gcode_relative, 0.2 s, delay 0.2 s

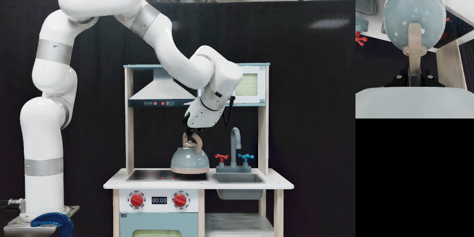R 399 227 154, -36 68 -64, -88 -47 0, 14. Camera 381 -859 243, -3 100 -4, 100 3 -1

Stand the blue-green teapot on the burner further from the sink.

G91 G1 X-7.2 Y2.7 Z-0.3 A0.0 B0.0 C0.0 S0.0
